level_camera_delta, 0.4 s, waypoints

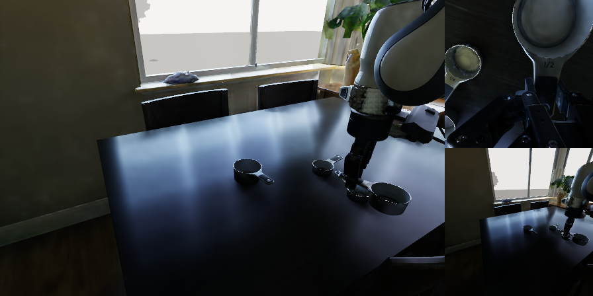R 297 322 462, 1 100 0, -67 0 -74, 27. Camera 439, 0 46 89, 100 0 0

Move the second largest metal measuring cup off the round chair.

R469500491500462500473
